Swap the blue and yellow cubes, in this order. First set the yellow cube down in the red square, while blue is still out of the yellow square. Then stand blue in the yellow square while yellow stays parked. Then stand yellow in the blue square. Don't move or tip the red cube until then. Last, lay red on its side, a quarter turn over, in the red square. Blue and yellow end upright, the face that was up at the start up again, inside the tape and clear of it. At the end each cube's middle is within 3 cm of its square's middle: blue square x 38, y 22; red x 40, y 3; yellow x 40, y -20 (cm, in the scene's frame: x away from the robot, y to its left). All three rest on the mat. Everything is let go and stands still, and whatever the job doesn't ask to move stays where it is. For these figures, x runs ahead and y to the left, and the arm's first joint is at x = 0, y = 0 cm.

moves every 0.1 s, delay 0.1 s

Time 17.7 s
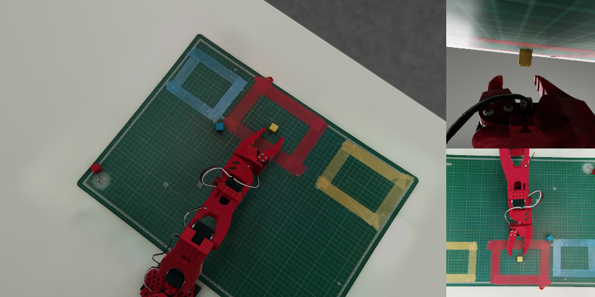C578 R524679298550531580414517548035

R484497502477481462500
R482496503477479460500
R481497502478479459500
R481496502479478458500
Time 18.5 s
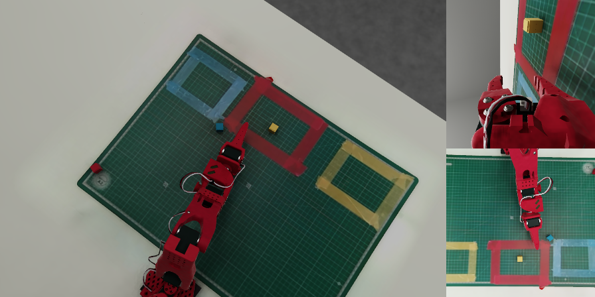C578 R509678300539536585495593463035

R481500498482477457500
R481501498483476458500
R482502497484476457500
R482501496485476457500
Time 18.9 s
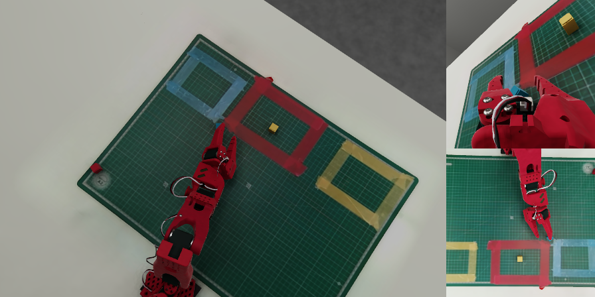C578 R500679299532539587571551451035

R485501496487479463500
R488500497490482469500
R492500497494488480500
R495500498497493488500
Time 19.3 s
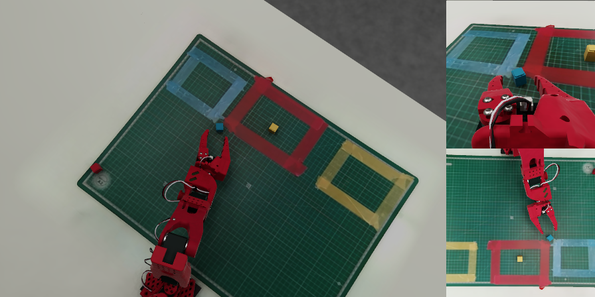C578 R495680297527540587595505468035

R497499499499496494500
R498498500
R499497501
R499498500
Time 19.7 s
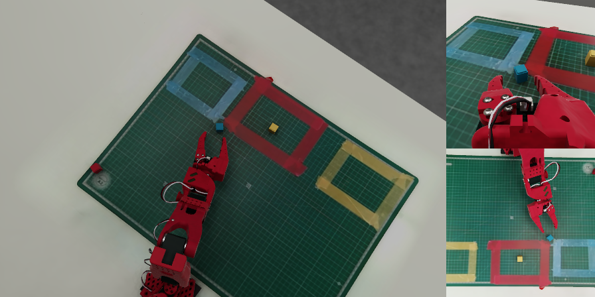C578 R495680297527541587596500471035

R499498500
hold
hold
hold
hold
